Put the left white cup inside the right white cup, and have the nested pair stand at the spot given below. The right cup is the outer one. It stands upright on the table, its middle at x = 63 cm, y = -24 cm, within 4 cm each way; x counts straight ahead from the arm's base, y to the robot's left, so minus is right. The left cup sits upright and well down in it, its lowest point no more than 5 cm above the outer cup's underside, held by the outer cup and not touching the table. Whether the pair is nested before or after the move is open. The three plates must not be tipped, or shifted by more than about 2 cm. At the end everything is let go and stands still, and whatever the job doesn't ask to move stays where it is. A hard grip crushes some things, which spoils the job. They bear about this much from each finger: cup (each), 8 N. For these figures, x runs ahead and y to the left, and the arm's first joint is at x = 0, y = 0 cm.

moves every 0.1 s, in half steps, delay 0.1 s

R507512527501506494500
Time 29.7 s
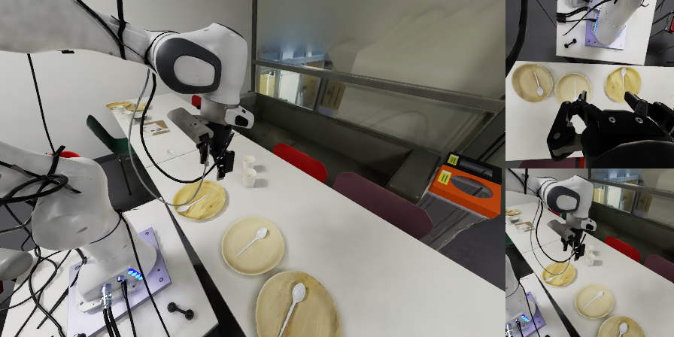C538 R473583354478597490434493574087e384496304

R517522554501512487500
R516522556501512487500
R518530572500514485500
R521534580502518481500
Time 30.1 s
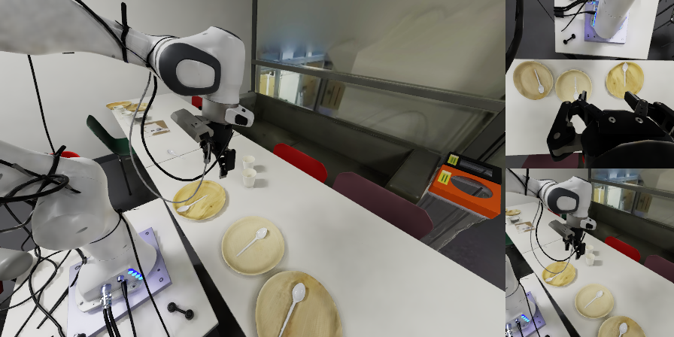C538 R475585358483598491436496577087e384496305

R524538592503522479500
R516530571502516486500
R515530573503518484500
R520532577506520483500
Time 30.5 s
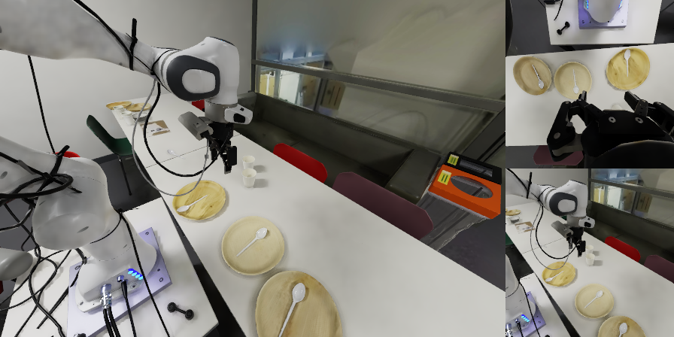C538 R478590369491599491442502581087e387495309

R521536589505522478500
R513530572505518485500
R514532575503518484500
R517534578504520482500
